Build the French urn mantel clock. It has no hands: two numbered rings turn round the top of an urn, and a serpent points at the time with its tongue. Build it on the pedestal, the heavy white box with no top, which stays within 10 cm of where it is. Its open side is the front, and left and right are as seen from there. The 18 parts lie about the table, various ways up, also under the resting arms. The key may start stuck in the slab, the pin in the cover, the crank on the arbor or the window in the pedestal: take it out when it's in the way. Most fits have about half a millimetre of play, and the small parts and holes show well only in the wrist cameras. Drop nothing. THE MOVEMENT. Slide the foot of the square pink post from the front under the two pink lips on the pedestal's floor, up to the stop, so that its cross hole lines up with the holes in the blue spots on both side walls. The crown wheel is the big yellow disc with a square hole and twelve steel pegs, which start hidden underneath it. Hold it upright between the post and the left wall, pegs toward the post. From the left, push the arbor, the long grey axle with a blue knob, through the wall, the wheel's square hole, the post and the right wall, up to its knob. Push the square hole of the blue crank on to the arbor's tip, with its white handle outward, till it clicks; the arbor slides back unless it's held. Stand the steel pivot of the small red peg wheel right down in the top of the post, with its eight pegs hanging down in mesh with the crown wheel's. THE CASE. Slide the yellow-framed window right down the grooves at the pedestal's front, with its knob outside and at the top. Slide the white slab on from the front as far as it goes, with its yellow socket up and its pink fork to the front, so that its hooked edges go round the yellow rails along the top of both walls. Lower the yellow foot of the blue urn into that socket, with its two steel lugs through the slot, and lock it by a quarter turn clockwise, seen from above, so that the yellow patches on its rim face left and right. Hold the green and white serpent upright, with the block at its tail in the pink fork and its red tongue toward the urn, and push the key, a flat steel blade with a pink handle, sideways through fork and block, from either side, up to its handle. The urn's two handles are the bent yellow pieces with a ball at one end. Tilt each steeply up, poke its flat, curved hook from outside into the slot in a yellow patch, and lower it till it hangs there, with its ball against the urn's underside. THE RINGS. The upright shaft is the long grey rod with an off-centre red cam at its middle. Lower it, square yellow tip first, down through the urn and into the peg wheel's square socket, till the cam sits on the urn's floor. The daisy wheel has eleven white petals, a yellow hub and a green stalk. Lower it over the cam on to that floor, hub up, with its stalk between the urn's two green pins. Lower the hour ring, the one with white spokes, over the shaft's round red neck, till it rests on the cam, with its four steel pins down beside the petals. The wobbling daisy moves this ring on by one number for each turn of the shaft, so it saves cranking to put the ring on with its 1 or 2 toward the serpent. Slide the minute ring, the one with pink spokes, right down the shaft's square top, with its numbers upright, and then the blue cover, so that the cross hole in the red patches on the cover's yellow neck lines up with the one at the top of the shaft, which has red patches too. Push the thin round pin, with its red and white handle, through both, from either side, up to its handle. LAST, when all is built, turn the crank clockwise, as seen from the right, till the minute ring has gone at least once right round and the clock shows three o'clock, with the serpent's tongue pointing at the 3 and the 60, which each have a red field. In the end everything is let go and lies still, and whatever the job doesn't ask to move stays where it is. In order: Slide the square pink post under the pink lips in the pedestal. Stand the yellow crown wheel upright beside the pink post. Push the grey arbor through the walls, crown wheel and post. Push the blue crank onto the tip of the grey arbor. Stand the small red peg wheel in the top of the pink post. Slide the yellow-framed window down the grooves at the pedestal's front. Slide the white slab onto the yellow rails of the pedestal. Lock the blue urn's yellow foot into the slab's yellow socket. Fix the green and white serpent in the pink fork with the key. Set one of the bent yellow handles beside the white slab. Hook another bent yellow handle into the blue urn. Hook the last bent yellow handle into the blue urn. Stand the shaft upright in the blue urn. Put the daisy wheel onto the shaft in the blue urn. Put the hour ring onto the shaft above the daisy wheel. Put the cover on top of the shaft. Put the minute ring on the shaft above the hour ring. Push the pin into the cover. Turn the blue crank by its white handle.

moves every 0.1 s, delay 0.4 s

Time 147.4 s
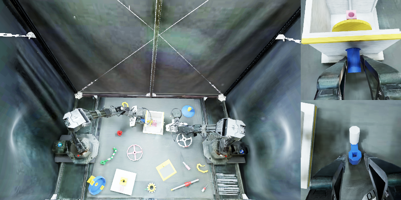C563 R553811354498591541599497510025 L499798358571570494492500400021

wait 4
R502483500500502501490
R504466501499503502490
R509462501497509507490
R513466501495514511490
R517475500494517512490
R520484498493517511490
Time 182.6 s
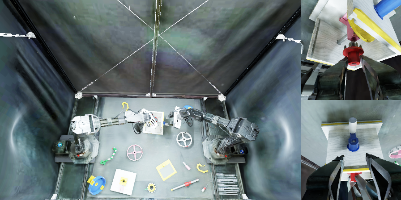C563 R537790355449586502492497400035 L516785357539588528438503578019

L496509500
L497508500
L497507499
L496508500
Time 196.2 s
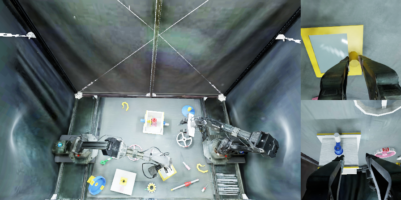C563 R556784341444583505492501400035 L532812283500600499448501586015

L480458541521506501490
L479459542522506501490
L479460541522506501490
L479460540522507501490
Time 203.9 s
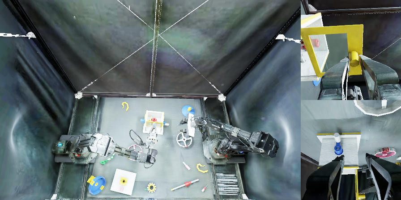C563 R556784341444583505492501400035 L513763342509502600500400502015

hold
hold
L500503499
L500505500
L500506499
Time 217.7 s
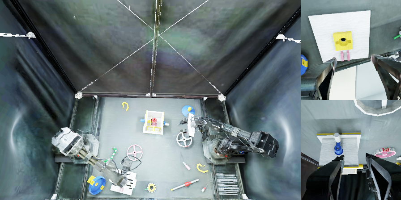C563 R556784341444583505492501400036 L471791257504600499597496476062

L496511501502500504500
L497510501501500503500
L498509500
L498509501
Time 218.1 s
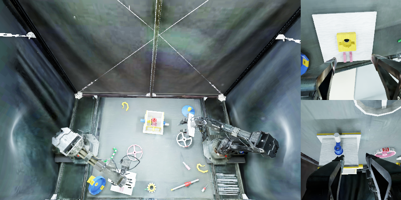C563 R556784341444583505492501400036 L469793258502600499598498480062

L498508501
L498507501
L499504501
hold
hold
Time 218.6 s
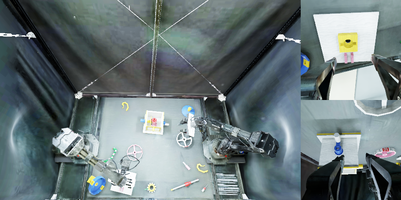C563 R556784341444583505492501400036 L468794258500600500598500480062

hold
L498512502
L497520503
L497520503
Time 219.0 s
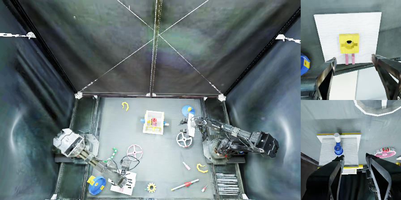C563 R556784341444583505492501400036 L468796258499600501598501480062

L498518503500501500500
L499516502
L499513502
L499511502
L500509501
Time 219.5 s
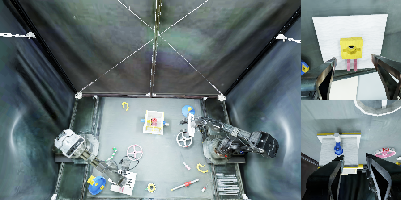C563 R556784341444583505492501400036 L467802259499600501598501480062

L500509501
L501507501
L500507501
L500507501
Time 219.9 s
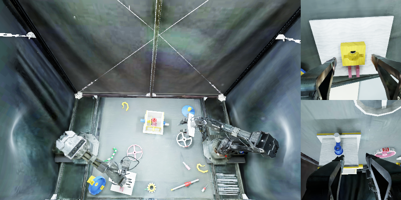C563 R556784341444583505492501400036 L466806259499600501598501479062

L500505501
hold
L500500501500500500491
L500500501500500500491
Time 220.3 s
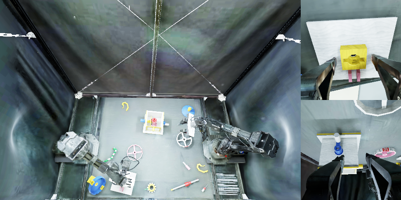C563 R556784341444583505492501400036 L466809259499600501598501479062

L500500501500500500494
hold
hold
hold
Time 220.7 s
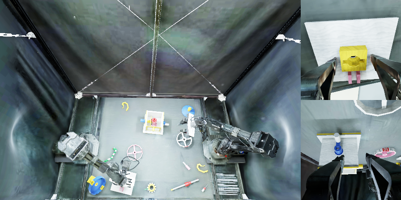C563 R556784341444583505492501400036 L467810259499600501598501479056

L500500502500500500479
L500499501500500500479
L500500501500499500488
L500500501500499500489
L500500501500500500488
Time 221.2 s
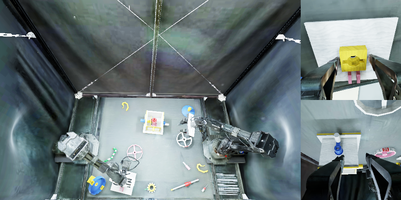C563 R556784341444583505492501400036 L467810259499600501598501479048

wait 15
L502483502
L505467504
L514454513
L522450520
L527453532498499498490
L529455538498498497490
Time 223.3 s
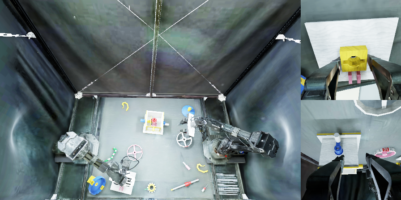C563 R556784341444583505492501400036 L466809260498600501598502479044

L529463535499498497490
L528470530499499497490
L527474527
L519481515
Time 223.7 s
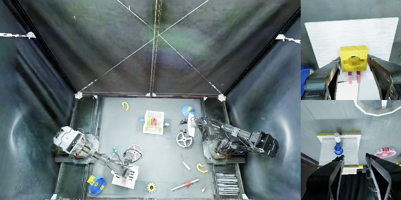C563 R556784341444583505492501400036 L471794270497600501598504479044

L522484515499499498490
L527485518
L532485524500499498490
L523489517
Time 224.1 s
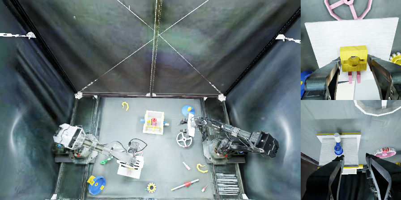C563 R556784341444583505492501400036 L479785283497600501598503481044

L524491516500499498490
L527491519500499498490
L532491527
L524492518
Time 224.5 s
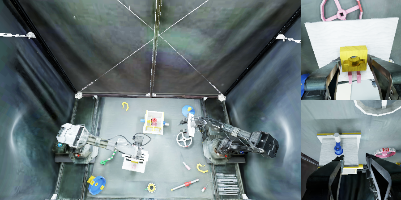C563 R556784341444583505492501400036 L486781291498600500598502483044

L524493518500499498490
L527493521500499499490
L531494528500498499490
L522494520
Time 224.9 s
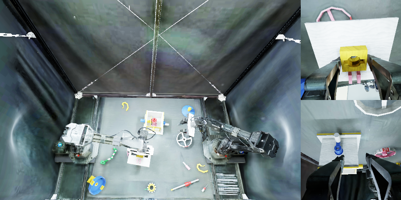C563 R556784341444583505492501400036 L493780299498600500599502485044

L521494521
L524494524500499497490
L525495527
L520495522
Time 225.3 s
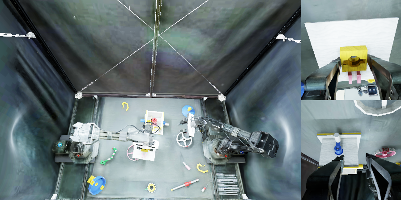C563 R556784341444583505492501400036 L500779308497600500599503487044

L517494519
L515494515500500498490
L514495514
L513495513
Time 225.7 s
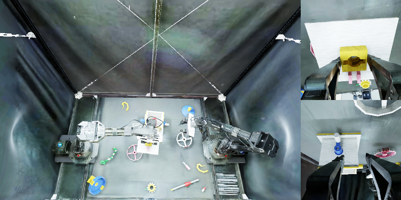C563 R556784341444583505492501400036 L506779317497600500599503489044

L511494510501499497490
L510494508
L510493506
L510493506
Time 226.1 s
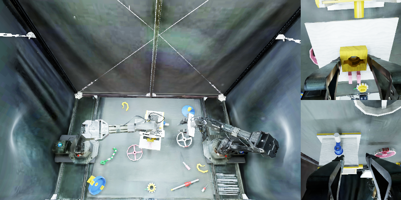C563 R556784341444583505492501400036 L509780323496600500599503490044

L510493507
L510493507
L508493504
L507493500
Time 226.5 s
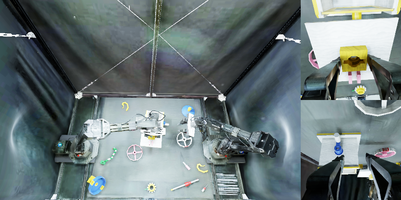C563 R556784341444583505492501400036 L511780326497600500600503491044

L506493499
L507493498
L506493499
L506493499
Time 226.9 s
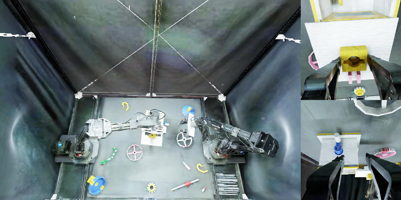C563 R556784341444583505492501400036 L512780329497600500600503491044

L505494499
L503495498
L502497497
L501498498
L501498499
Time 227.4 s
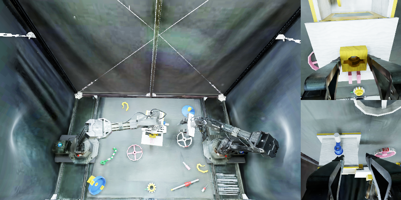C563 R556784341444583505492501400036 L512779329498600500600502491044

L500499498
L500499498
hold
hold
hold
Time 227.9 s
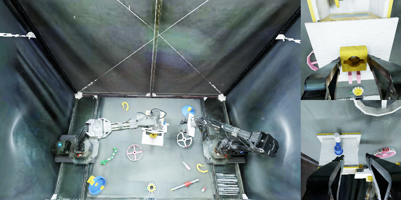C563 R556784341444583505492501400036 L513779329499600501600501491044

hold
L500502502
L500505504
L500505504
L499506505
L499509506
L499508507
L498509509
